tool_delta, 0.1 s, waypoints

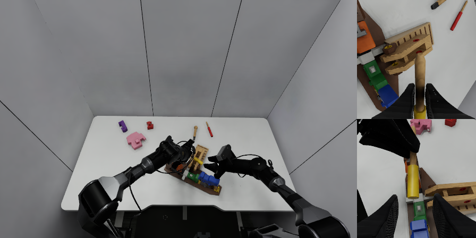R 153 755 371, -74 56 37, 53 14 84, 34. L 64 760 414, 41 81 42, 54 -58 60, 9. Camera 970, 2 77 63, 100 -2 0

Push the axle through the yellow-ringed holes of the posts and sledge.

R500500500498499499499 L499501505500500501491
